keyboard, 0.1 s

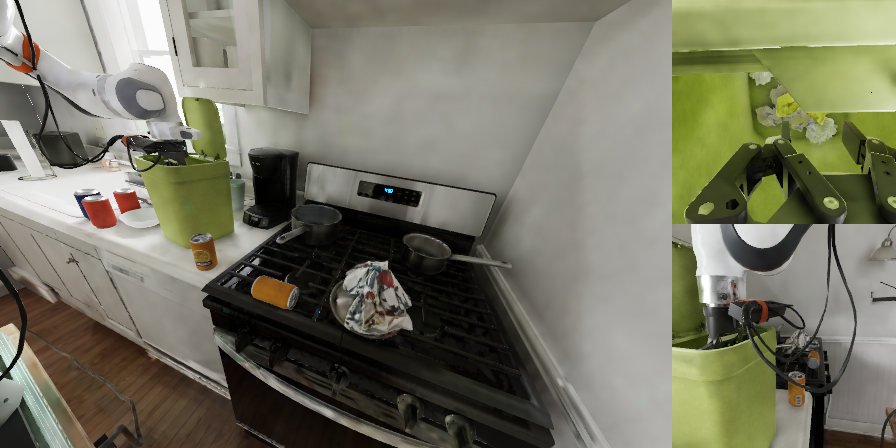R -506 259 684, 3 100 5, -87 0 50, 53. Camera 438, 5 44 90, 99 -10 0

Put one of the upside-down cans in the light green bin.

> x1
